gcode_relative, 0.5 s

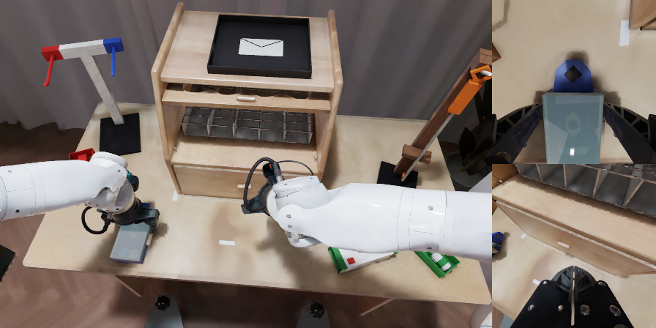R 449 -68 150, 54 23 -81, 39 -92 0, 0. L 408 274 20, 4 0 -100, -5 -100 0, 87. Camera 83 -40 821, 56 3 -83, 5 -100 0

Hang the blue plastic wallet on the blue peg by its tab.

T2 G91 G1 X-0.7 Y-0.5 Z9.3 A0.1 B0.1 C0.0 S66.0
